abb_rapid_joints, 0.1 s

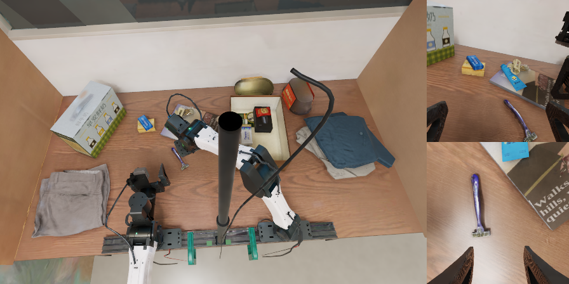R joints 49 124 109 -57 5 23, 341 110 133, 28 16 -95, 43 -90 -3, 45. L joints -3 2 0 -7 -3 -12, 239 250 173, 99 1 -16, 4 -98 19, 94. Camera -104 18 1007, 47 -2 -88, -6 -100 -2
T_ROB_R: MoveAbsJ [49.2,124.2,109.0,-56.7,5.0,22.6], vmax, fine, tool0;
T_ROB_R: g_MoveTo 45.0;
T_ROB_L: MoveAbsJ [-3.0,1.8,0.2,-7.5,-2.7,-11.7], vmax, fine, tool0;
T_ROB_L: g_MoveTo 94.0;

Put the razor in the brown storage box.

T_ROB_R: MoveAbsJ [51.4,130.7,117.2,-59.5,5.2,22.8], vmax, fine, tool0;
T_ROB_R: g_MoveTo 44.9;
